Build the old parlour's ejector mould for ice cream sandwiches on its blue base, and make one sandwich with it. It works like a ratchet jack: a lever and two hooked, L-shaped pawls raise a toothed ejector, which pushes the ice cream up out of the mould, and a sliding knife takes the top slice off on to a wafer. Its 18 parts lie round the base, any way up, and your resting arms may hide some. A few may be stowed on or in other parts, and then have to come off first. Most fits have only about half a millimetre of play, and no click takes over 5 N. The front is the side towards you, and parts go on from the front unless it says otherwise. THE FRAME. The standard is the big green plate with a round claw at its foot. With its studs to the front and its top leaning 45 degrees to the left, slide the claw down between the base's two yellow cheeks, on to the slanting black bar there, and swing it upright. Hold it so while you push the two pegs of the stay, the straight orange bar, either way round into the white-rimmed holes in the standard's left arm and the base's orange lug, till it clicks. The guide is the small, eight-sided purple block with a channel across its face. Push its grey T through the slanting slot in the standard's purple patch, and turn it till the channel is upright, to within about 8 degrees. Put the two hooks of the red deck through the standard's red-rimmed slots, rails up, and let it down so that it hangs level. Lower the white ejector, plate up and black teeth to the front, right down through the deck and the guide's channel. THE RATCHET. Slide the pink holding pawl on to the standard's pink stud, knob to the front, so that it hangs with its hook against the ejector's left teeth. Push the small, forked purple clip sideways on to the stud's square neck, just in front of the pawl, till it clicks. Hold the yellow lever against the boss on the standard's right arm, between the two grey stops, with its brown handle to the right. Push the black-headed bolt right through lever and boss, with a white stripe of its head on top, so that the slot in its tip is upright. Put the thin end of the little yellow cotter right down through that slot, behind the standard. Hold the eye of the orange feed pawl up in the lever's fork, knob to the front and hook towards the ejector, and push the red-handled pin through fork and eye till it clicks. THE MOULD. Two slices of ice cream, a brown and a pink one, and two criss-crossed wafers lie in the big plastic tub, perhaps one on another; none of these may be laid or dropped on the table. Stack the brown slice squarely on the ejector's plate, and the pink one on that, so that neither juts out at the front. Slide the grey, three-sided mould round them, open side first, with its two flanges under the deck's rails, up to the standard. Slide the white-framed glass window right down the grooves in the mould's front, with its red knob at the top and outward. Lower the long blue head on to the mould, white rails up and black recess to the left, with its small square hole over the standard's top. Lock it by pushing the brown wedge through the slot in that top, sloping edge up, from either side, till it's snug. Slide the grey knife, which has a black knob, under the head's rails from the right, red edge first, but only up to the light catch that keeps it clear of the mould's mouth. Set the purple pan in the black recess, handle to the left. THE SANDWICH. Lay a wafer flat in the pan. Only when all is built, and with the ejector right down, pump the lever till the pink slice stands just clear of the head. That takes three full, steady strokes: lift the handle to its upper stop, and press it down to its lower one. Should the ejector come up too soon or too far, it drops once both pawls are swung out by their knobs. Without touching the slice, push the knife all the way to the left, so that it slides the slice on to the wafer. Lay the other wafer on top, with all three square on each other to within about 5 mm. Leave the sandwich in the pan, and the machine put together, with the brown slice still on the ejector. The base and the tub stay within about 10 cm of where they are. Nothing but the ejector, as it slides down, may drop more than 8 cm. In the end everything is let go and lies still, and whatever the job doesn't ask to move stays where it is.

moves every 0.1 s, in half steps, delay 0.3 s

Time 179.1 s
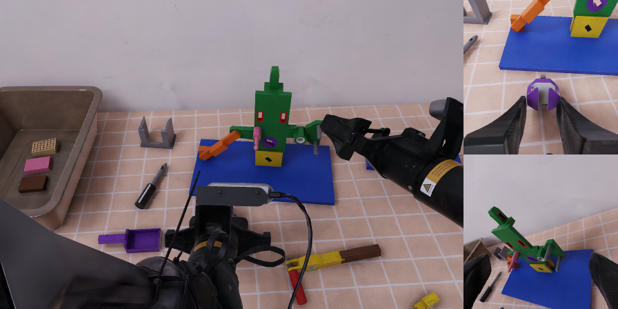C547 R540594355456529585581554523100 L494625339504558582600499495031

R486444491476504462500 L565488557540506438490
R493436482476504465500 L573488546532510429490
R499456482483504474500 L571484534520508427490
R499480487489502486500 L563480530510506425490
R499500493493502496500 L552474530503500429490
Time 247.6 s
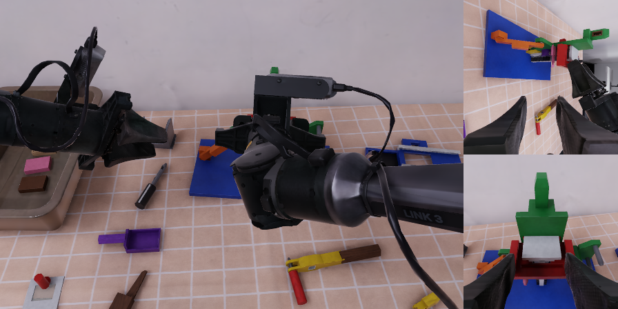C547 R513596359508549587599502489049 L473595347577555532557418504031

R565440452487532538540 L498558384419460498500
R540468475491518520540 L496558380419460501500
R520490492497508506538 L494556377422458504500
R513494499500504500518 L491556374422456507500
R511490500500502500507 L491552377426458508500
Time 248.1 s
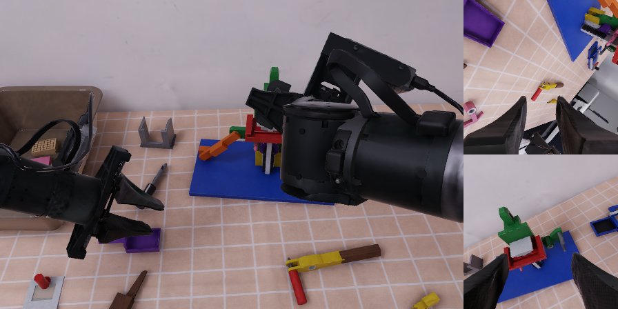C547 R523581347511559580590528467072 L472607323573566517543436563031

R511490500 L488548380431458509500
R508490500 L488542388438462511500
R506494500 L489538395442464512500
R503496500 L492526432462478510500
L496514465480490506500
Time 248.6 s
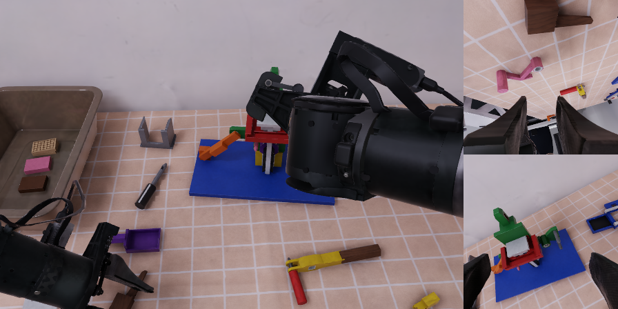C547 R524580347512560579589528465100 L470617298567574502519480596031

L499504490
L500502494
L500502494
L500502494
L499502496
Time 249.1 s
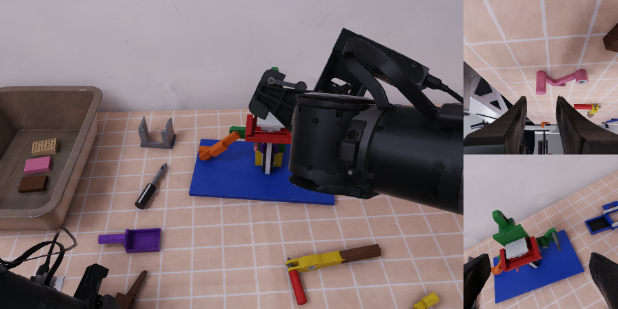C547 R525580347512560579589528465100 L469621287565576495507500600031

hold
hold
hold
hold
L513512499
L523524500
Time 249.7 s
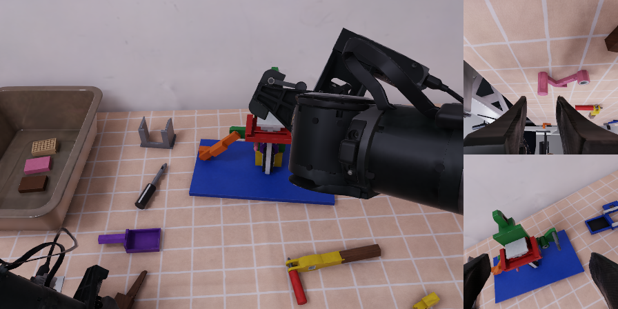C547 R525580347512560579589528465100 L469621287564577495508500600031

L528532500
L525532503
L523526503
L520522503
L514516503
L511514503
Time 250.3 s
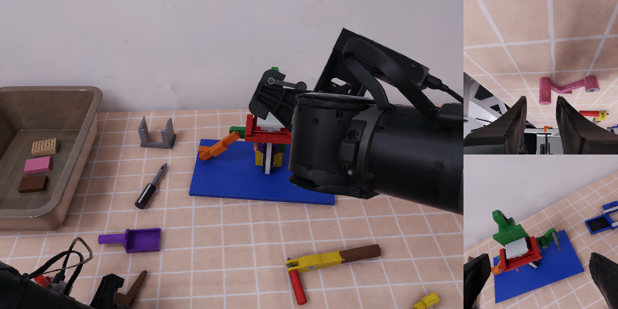C547 R525580347512560579589528465100 L473625286563577494508501600031

L510514501
L511516500
L511516500
L510514501
L506510503
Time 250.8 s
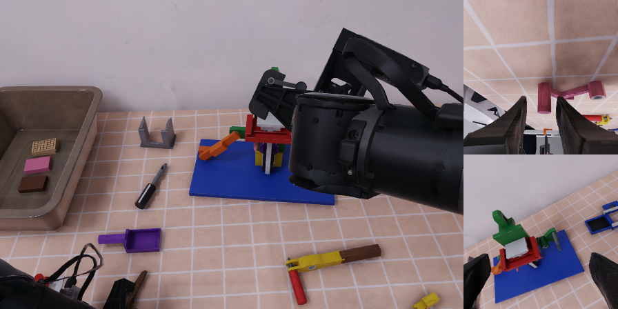C547 R525580347512560579589528465100 L476628286564577494508501600031

L503506503
L501504501
hold
L500504500500500500477
L500504500500500500477
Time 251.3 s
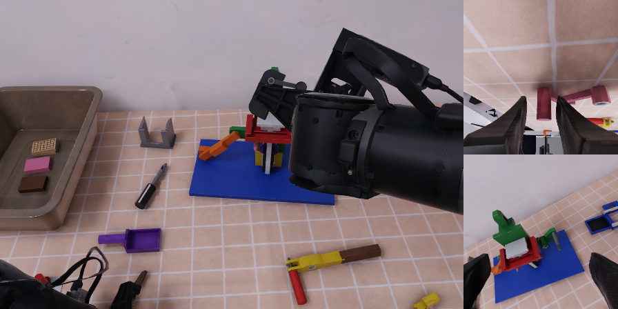C547 R525580347512560579589528465100 L477630286564577495508500600031

L500502500500500500490
L500502500500500500495
L500502500500500500495
L500502500500500500495
hold
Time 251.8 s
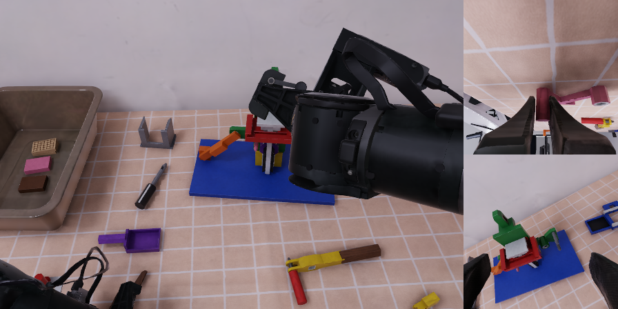C547 R525580347512560579589528465100 L477630286564577495508500600014

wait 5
L500490500
L500478500
L497458508504502504490
L494440520513506507490
L487444549528512517490
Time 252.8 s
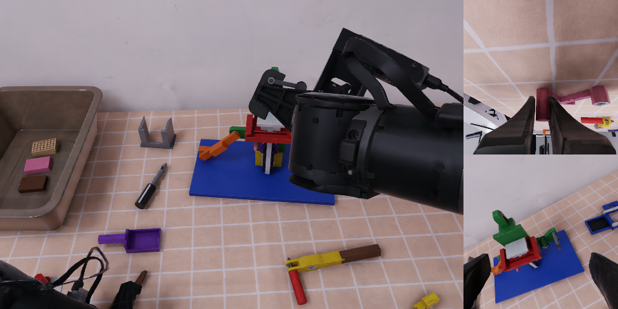C547 R525580347512560579589528465100 L477630286564577495507500600014

L478458572541516524490
L471472602556520534490
L468478627569522539490
L471478638575524541490
L475476643573526540490
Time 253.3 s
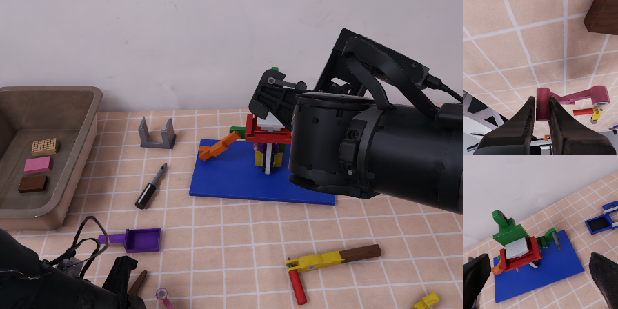C547 R525580347512560579589528465100 L474623293555584502515488598014

L485478636568528540490
L494478630566528539490
L508470624565530534490
L518460623566532533490
L536450622569536530490
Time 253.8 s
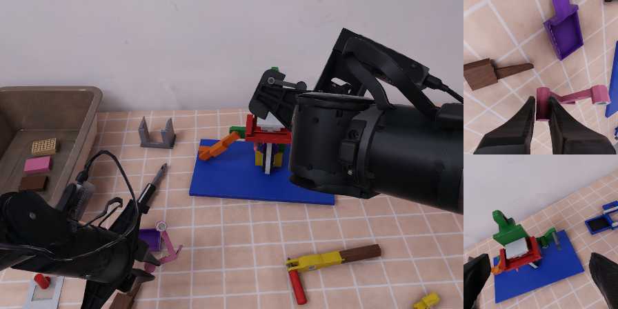C547 R525580347512560579589528465100 L469622317534588533540455580014

L550442622572538530490
L567448608571542526490
L579456597566544524490
L584474571556542520490
L585488554549540516490
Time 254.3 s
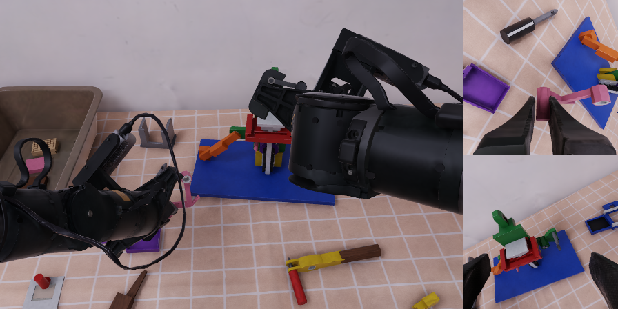C547 R525580347512560579589528465100 L474619339526576560567441545014

L576494540541536513490
L572494533534532509490
L561486539527526504490
L551478546524520502490
L534472537518512499490
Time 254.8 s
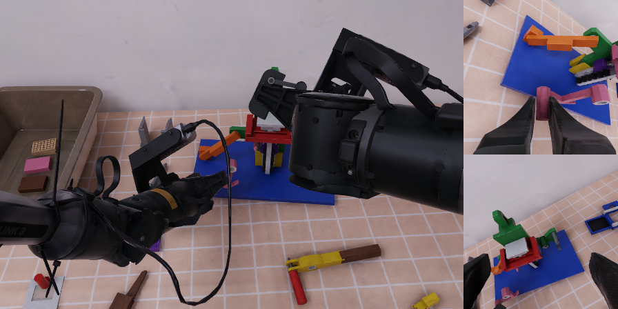C547 R525580347512560579589528465100 L488622350535561571583445506014

L520470526513506496490
L513470518510502496490
L510470516510502496490
L508470517510502496490
L508470514510502496490
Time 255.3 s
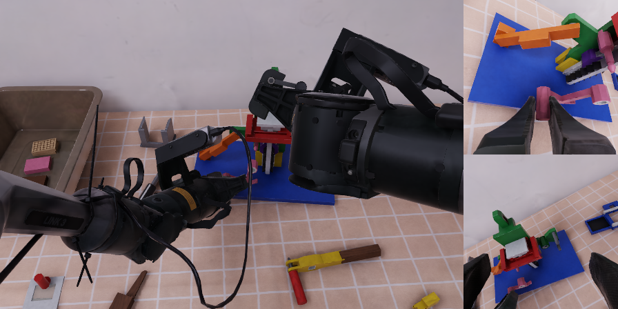C547 R525580347512560579589528465100 L495624354540557572585447494014

L507474513507502496490
L504480510506500497490
L500486506
L499490504
L499494501
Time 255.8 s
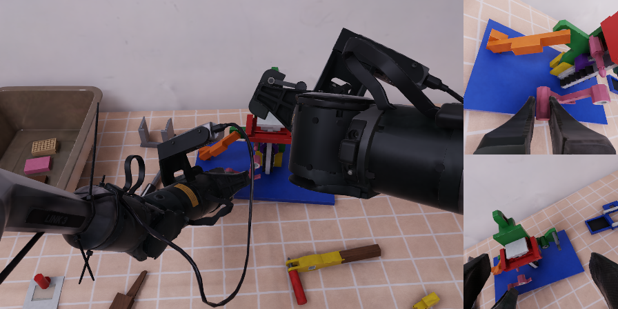C547 R525580347512560579589528465100 L496622355542554573584447491014

hold
hold
hold
hold
L497498503
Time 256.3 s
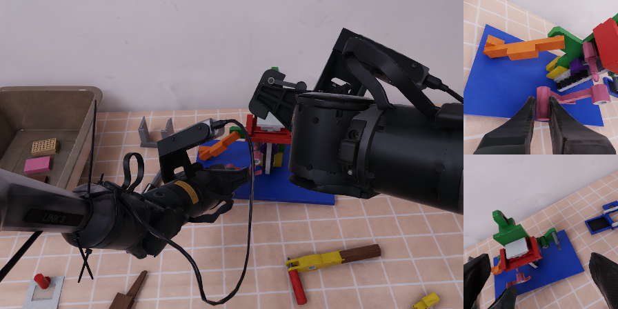C547 R525580347512560579589528465100 L497620355542553574584446490014

L494496506
L496498504
hold
hold
hold
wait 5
